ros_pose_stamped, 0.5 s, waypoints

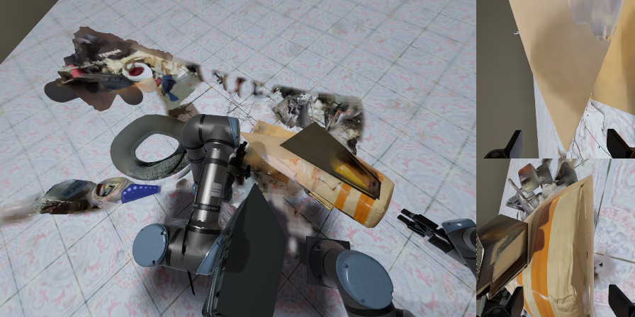R 225 -648 183, 66 61 -44, -17 -45 -88, 88. L 512 78 143, 93 -29 -23, -22 9 -97, 88. Camera 84 5 1017, 37 11 -92, 12 -99 -7
right_pose: {position: {x: 0.2252, y: -0.6475, z: 0.1829}, orientation: {x: -0.808, y: 0.254, z: -0.264, w: 0.461}}
right_gripper: {position: 0.0876}
left_pose: {position: {x: 0.5117, y: 0.0777, z: 0.1429}, orientation: {x: -0.457, y: 0.639, z: -0.496, w: 0.371}}
left_gripper: {position: 0.0876}

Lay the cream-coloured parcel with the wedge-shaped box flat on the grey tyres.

right_pose: {position: {x: 0.2297, y: -0.6514, z: 0.1573}, orientation: {x: -0.784, y: 0.235, z: -0.281, w: 0.501}}
left_pose: {position: {x: 0.5132, y: 0.0719, z: 0.1417}, orientation: {x: -0.476, y: 0.617, z: -0.493, w: 0.386}}
